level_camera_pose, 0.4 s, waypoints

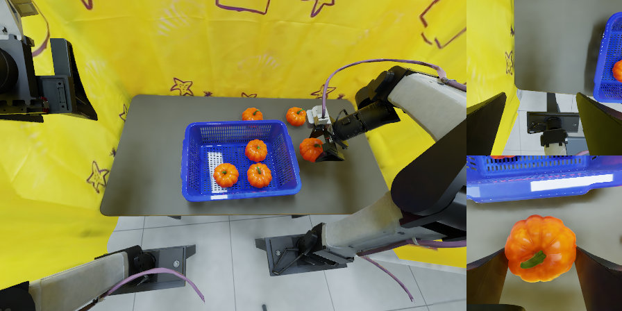R 279 460 249, -57 82 -2, 0 3 100, 78. L -286 247 193, -6 86 50, 99 1 10, 87. Camera 564, 4 90 43, 100 -5 0
R570615312443582498500503600078 L428562298494586550599501510087

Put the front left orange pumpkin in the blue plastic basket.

R570610312443582498500502600037
